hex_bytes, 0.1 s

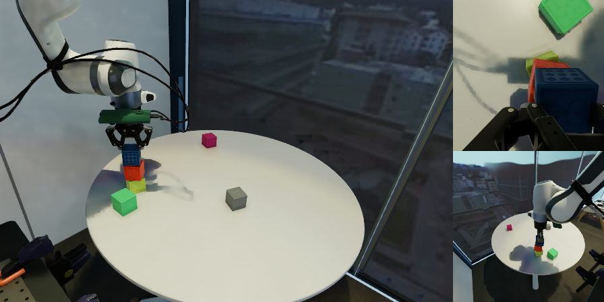R -278 433 749, -1 100 -2, -98 -2 -20, 44. Camera 578, 4 47 88, 100 -8 0

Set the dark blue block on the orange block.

8017FE808800800800F36
